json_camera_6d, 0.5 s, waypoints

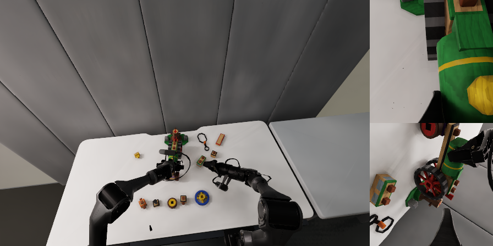R 116 215 884, -74 -3 67, -58 -46 -67, 45. L -71 229 1002, 8 4 100, 99 7 -8, 54. Camera 1007, -3 -65 -76
{"right": {"position": [0.116, 0.215, 0.884], "rotation": [-0.334, 0.885, -0.323, -0.583, -0.463, -0.667], "gripper": 0.045}, "left": {"position": [-0.071, 0.229, 1.002], "rotation": [0.070, -0.997, 0.032, 0.995, 0.068, -0.080], "gripper": 0.054}}

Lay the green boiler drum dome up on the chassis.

{"right": {"position": [0.116, 0.215, 0.884], "rotation": [-0.333, 0.886, -0.322, -0.583, -0.462, -0.668], "gripper": 0.045}, "left": {"position": [-0.072, 0.231, 1.003], "rotation": [0.072, -0.997, 0.038, 0.995, 0.069, -0.077], "gripper": 0.014}}
